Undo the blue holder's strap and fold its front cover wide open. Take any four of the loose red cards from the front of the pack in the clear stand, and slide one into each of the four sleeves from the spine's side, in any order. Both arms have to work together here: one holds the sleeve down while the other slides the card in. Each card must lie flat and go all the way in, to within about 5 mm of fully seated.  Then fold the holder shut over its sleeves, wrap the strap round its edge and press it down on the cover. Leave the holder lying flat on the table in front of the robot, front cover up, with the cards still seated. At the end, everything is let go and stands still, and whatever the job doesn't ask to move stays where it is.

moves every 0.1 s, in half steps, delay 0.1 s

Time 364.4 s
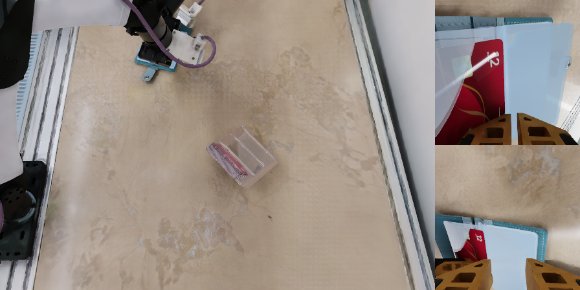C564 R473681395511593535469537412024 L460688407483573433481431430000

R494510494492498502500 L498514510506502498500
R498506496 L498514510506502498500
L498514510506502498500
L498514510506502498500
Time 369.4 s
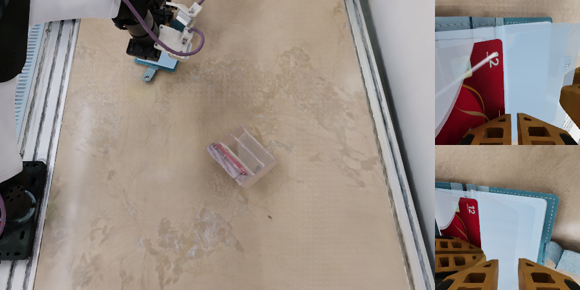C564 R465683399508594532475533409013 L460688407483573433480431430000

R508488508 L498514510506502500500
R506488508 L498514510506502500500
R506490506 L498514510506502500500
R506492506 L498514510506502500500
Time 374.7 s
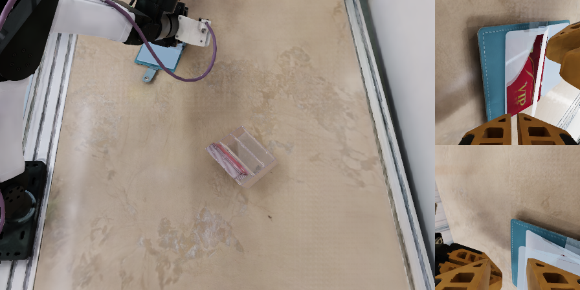C564 R479680419524567570479574436026 L467683427482575436480434428000

R502518494 L502488500
R502518494 L504488502
R502518494 L502488500
R502518494 L504488500
R502520494 L504488500
R500518494 L504488500
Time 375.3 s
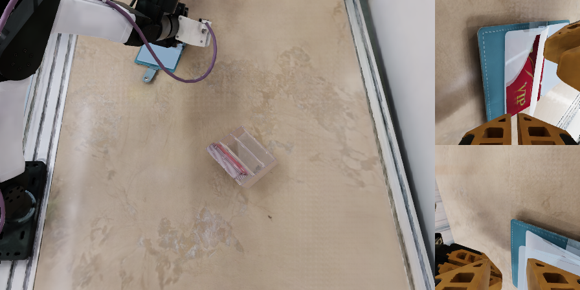C564 R479680419524566571479575437026 L467683427482575436480434428000

R500510496 L504488500
L504488500
L502490500
L500492500
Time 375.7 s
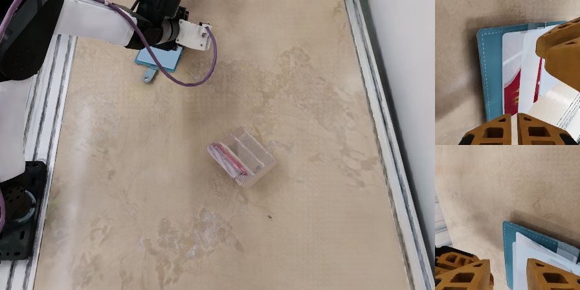C564 R479682418523567571478574437026 L468683427482575436479434428000

L500494500
L500494500
L502494500
L502494500
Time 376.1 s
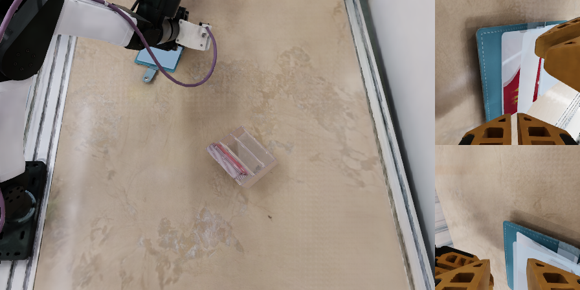C564 R479682419523566571478575437026 L467683427482575436480434428000

L502494500
L502494500
L502494500
L500500482
L497506464496498496500
L495518460496498498500
L491530460496498500500
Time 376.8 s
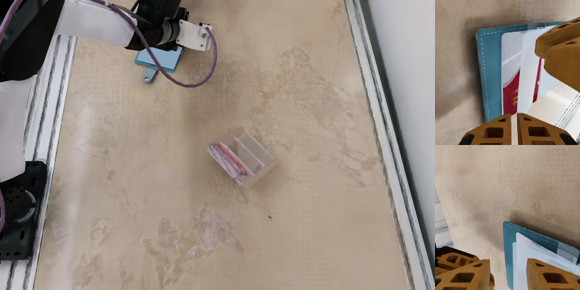C564 R479682418523566571478575437026 L467683426482575436480434428000

L497534470
L500536480496496498500
R498500496 L500538486
R496498494498500502500 L498538488496500500500
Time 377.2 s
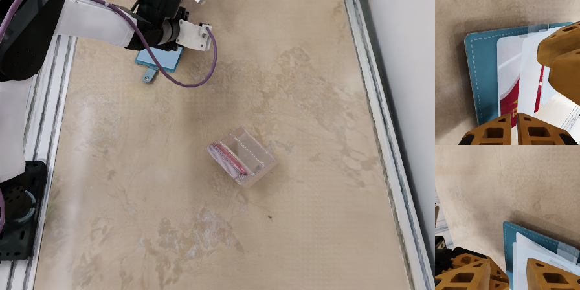C564 R479682418523566571478575437026 L467686424483575437479434427000

R496476480 L496534488
R497450466500498502500 L494526488
R503434446492488498500 L494518488
R513414434486478492500 L494514490
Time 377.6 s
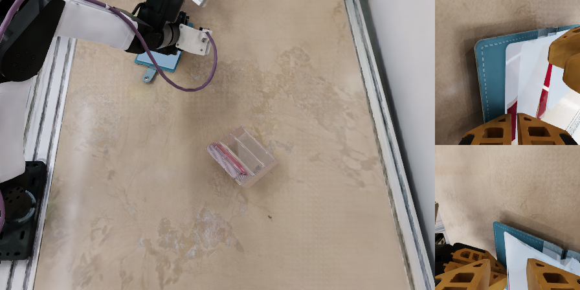C564 R479683415522568570476573436026 L467688424483575437479434427000

R517416426478466488500 L492514490
R517426420472458485500 L494514490
R503442444478464490500 L492514490
R495454438476460492505 L492514490
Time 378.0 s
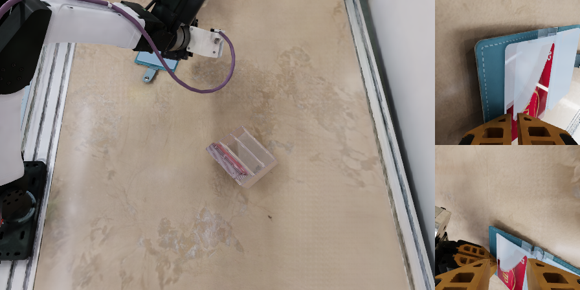C564 R485676404517574565484567427026 L467688424483575437479434427000

R493462430472456493505 L492514490
R493458446478462494500 L492514488
R503458436476464492500 L492514488
R501466426470462491500 L494514490
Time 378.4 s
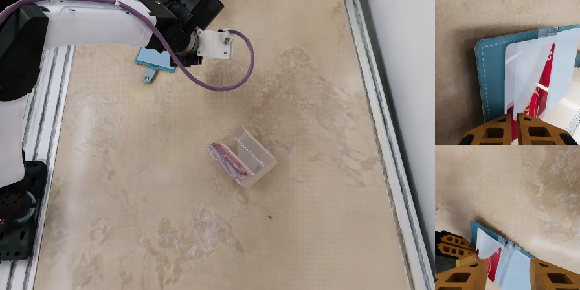C564 R488674395510581558497559419030 L467688424483575437479434427000

R497468436472466493500 L494514490
R501470426470462493500 L494514490
R500478414464460495500 L494514490
R495488428468466497500 L494514490
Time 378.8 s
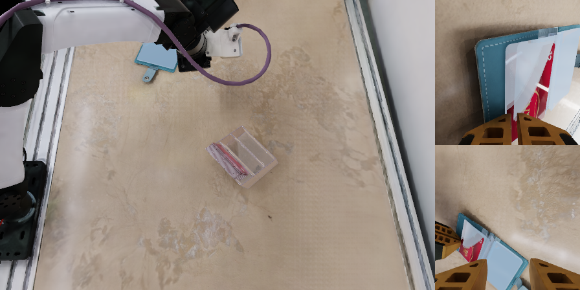C564 R491669386506586551512551415030 L467688424483575436479434428000

R497492418464464497500 L494512492
R496494410460460499500 L496506492
R495492426466466499500 L496502494
R500488414464466497506 L496504496
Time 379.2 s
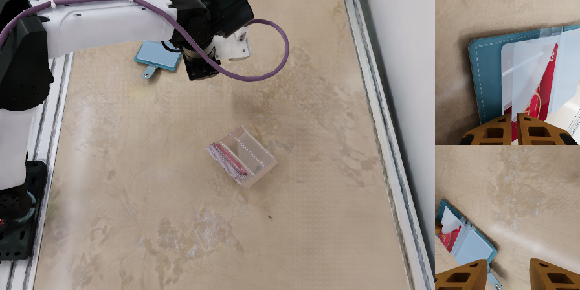C564 R494667377502591542526541412030 L467689423483574435480433428000

R496486406460462497506 L496504496
R493486422464468499500 L496504496
R498484414462464499500 L496504496
R496484406458460501500 L496502496
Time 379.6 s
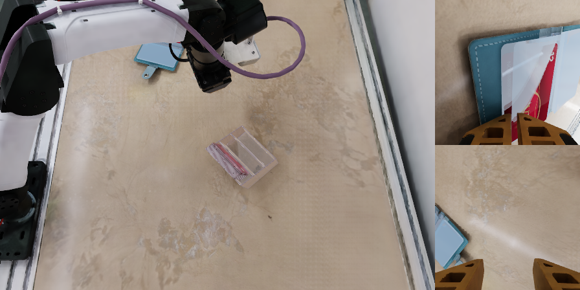C564 R498665368501595532539529413036 L467689423483574435480433429000

R493486420464466503500 L496502496
R494484410462466503500 L496504498
R492482402458462503500 L496504498
R489484420464466503500 L496502498
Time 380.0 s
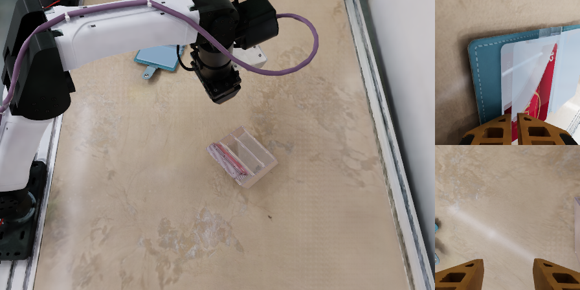C564 R501664358501598520551517416036 L467689423483574435479433429000

R494484412462464503505 L498504498
R496484408460462503505 L498502498
R493486424466468503500 L496502498
R499492426474478504500 L496504498
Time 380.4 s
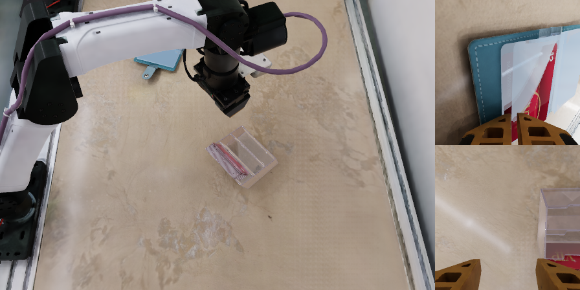C564 R504663349502600508563505422040 L467689423483574435479433429000

R503496432480484504500 L496504498
R505498438484488504500 L496502498
R505500442486492504500 L498502498
R503500452488492504500 L496504498
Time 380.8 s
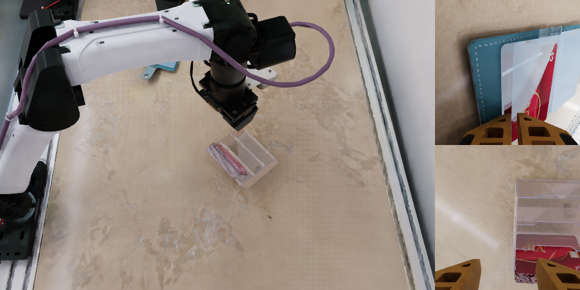C564 R507663341503600504566501425040 L467689423483574435479433429000

R501498460490492504500 L496502498
R501500466490492504500 L498502498
R501500468490492504500 L496502498
R501498472490492504500 L496504498
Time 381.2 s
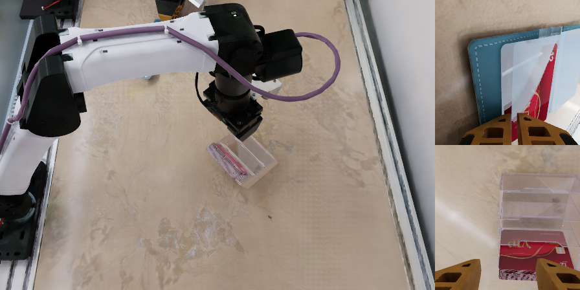C564 R508664336503600503567501426040 L467689423483574435479433429000

R498496476490494504500 L496502498
R496492482490494502500 L496502498
R488486486492494504500 L496504498
R482484490492496506500 L496502498
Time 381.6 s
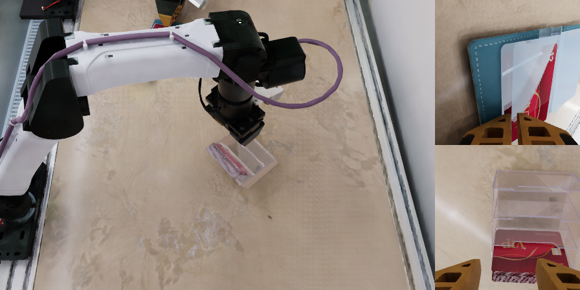C564 R509665335502600503567501426040 L467689423483574435479433429000

R482484490492496506500 L496502498
R482484490492496506500 L496502498
R482484490492496506500 L496502498
R482484490492496506500 L498502498
R480488488492496506500 L498502498
R480494488492496508500 L498504498
R482498490494496506500
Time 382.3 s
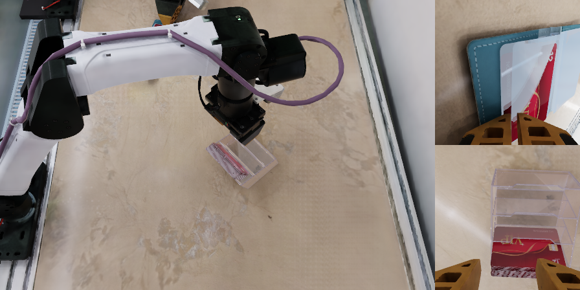C564 R509664334502600502567500426040 L467689423483574435479433429000

R486496492496498504500 L498504500
R488496494 L498504500
R488496494
R488496496
R488496496
R488498496
R490498494
R490498494
R490496496
R490496496
R490496496
R490496496
R490496496
R490498496
R490496496
R490498498
R490498496
R490498496
R490512492
R490526490498498500500
R492526490
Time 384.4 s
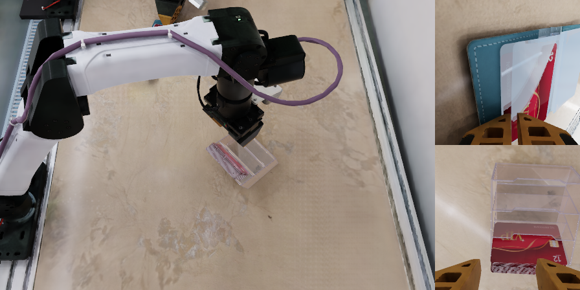C564 R508665333500600500568500427040 L467689422483574435480433429000

R498520492
R506506494502498490500
R504504492502500490500
R502498492502500490500
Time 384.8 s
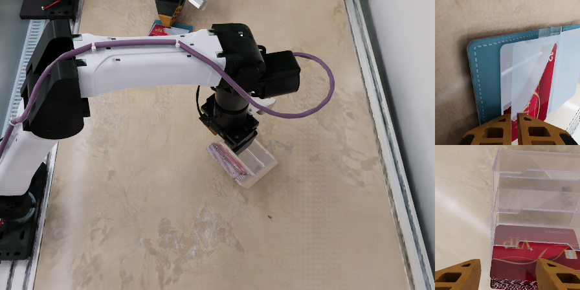C564 R505672333496600499569502427040 L467689422483574435480433429000

R504490490502500488500
R504484492502500488500
R504484492502500488500
R502486490502500488500
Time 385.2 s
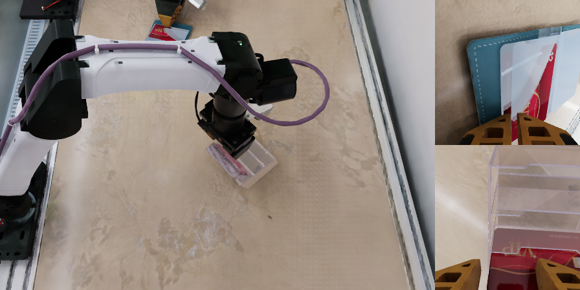C564 R505675332496600499569502427040 L467689422483574435480433429000

R500486490502500490500
R502480492502500490500
R506478494502500490500
R502478494502500492500
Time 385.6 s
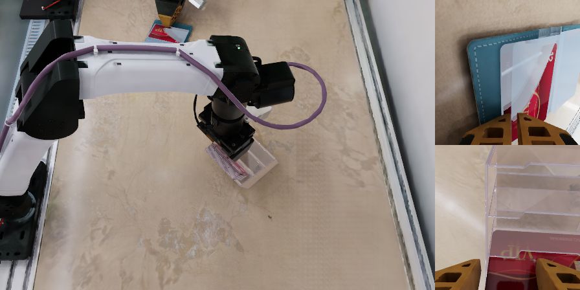C564 R505676331497600499569502427040 L467689422483574435480433429000

R498478494502502494500
R496478494
R496478494
R496478494
R496478494
R496478494
R500480496
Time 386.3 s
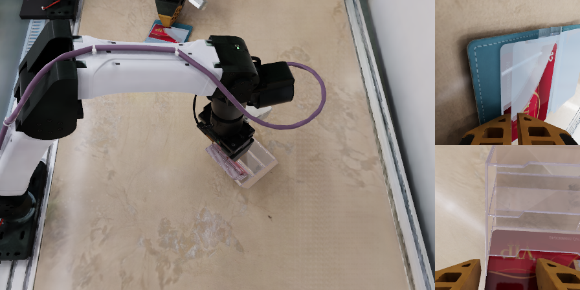C564 R505675331497600499569501427040 L467689422483574435480433429000

R500486496
R498488498
R498488498
R498488498
R498488498
R498488498
